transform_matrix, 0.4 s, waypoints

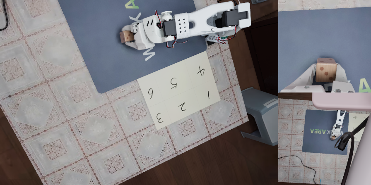R 282 -76 51, 44 -13 -89, -14 -99 8, 29. Camera 398 -40 622, -15 21 -97, -90 38 22
matrix: 0.888 -0.135 0.439 0.282 -0.085 -0.988 -0.132 -0.076 0.452 0.080 -0.889 0.051; gripper: 0.029

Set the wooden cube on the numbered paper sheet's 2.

matrix: 0.742 -0.161 0.651 0.277 -0.072 -0.984 -0.161 -0.061 0.666 0.072 -0.742 0.056; gripper: 0.018
